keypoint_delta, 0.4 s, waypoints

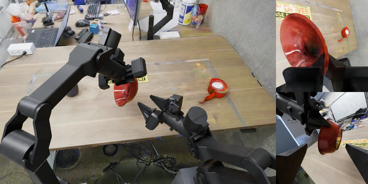R 35 518 392, -78 -8 63, 53 45 72, 86. L -19 483 464, 51 78 36, 85 -52 -10, 3. Camera 723, 0 76 64, 100 0 0

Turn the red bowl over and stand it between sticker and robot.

R528494599538588585594574510 L500500500496502501504498500
